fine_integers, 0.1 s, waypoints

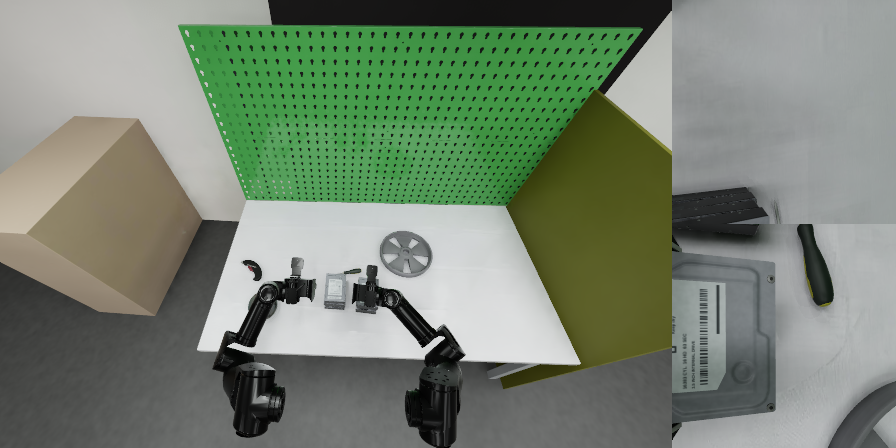R 488 -112 79, 42 -3 -91, -8 -100 0, 99. L 481 203 151, 48 -2 -87, -2 -100 1, 108. Camera -51 15 1299, 62 3 -79, 4 -100 0
48828,-11161,7875,30483,-1193,6781,9921,48124,20333,15117,30278,-340,7833,10800

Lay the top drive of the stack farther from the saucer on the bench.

48907,-11152,7784,30447,-1203,6715,6970,47904,18000,14799,30265,-544,8164,10800
